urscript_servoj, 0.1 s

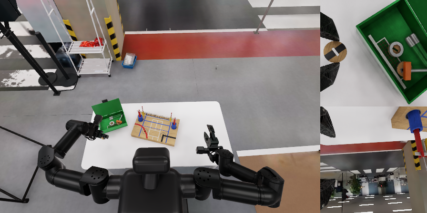R joints -75 -101 119 -135 6 28 -31, 428 -385 207, 96 9 -26, 27 -6 96, 80. L joints -62 75 -69 -95 95 66 16, 428 408 74, 24 -6 -97, -24 -97 0, 43. Camera -108 -42 1327, 55 -1 -84, -2 -100 -1
servoj([-1.3067, -1.7704, 2.0808, -2.3631, 0.1039, 0.4868, -0.5408]) # right
rq_move(40) # right
servoj([-1.0861, 1.3013, -1.1986, -1.6647, 1.6536, 1.1444, 0.2767]) # left
rq_move(138) # left

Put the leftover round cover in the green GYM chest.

servoj([-1.1498, 1.2203, -1.1950, -1.5597, 1.5937, 1.2000, 0.2238]) # left
rq_move(255) # left
